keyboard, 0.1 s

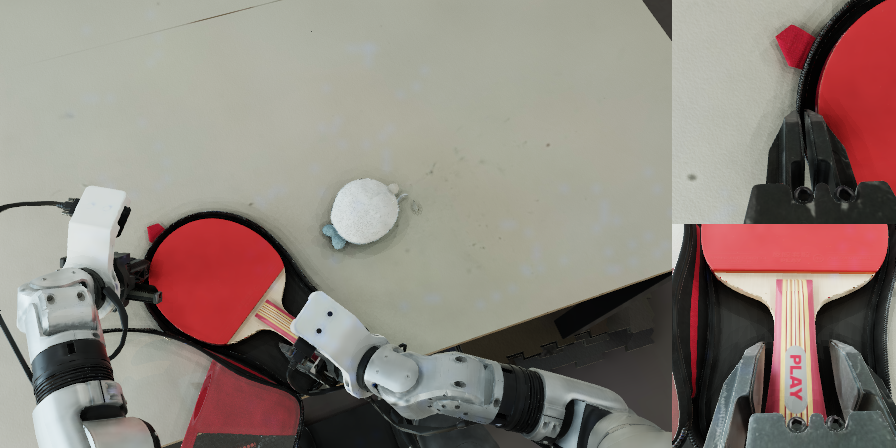R -46 689 159, -71 54 45, 53 0 85, 44. L -243 684 240, 17 84 51, 98 -10 -16, 4. Camera 701, 0 92 40, 100 0 0

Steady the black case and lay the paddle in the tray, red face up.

R> d1 r7 e1 L> r1 z12
